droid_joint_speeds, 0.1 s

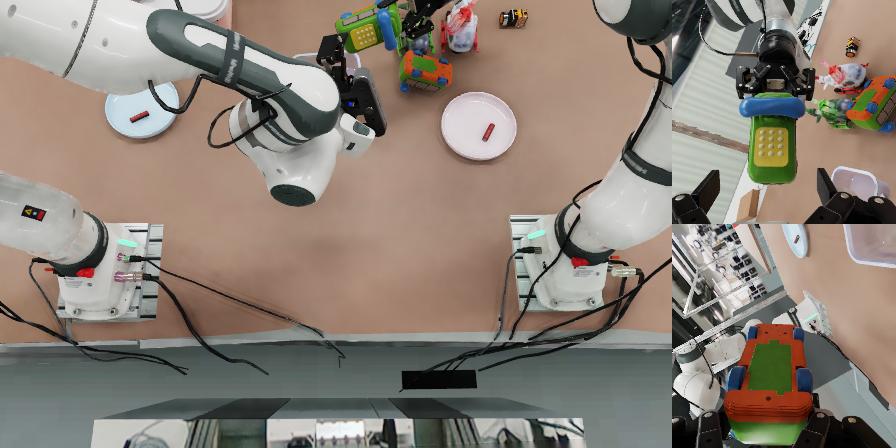R joints 31 24 -16 -114 78 77 -23, 398 -122 287, -55 84 -7, -37 -32 -87, 61. L joints -15 18 -65 -129 108 109 -68, 313 -50 296, 92 -29 -27, -36 -33 -87, 89. Camera -242 -14 1030, 28 0 -96, -2 -100 -1

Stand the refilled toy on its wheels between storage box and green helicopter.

[0.00, 0.00, 0.00, 0.00, 0.00, 0.00, 0.00, 0.76, 0.00, 0.15, 0.16, 0.09, 0.19, 0.07, 0.06, 0.00]
